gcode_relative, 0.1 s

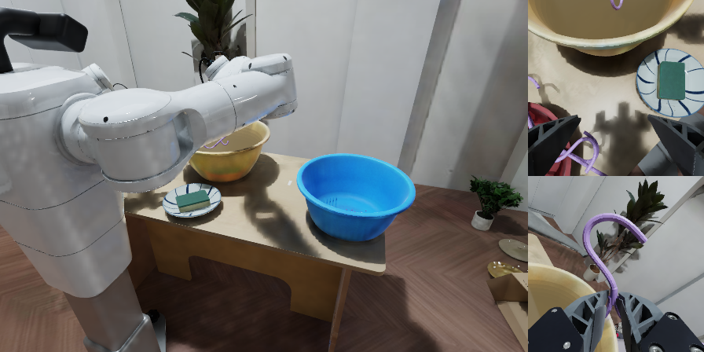R 691 42 369, 83 48 -29, 55 -59 59, 14. L 417 232 199, 34 -26 -90, -61 -79 0, 78. Camera -286 -516 637, 79 33 -51, 38 -92 0

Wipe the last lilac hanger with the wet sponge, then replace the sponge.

T1 G91 G1 X0.7 Y2.6 Z-9.6 A0.7 B-0.1 C-0.5 S0.0
T2 G91 G1 X-2.7 Y-11.9 Z-5.0 A0.0 B0.0 C-0.7 S78.8
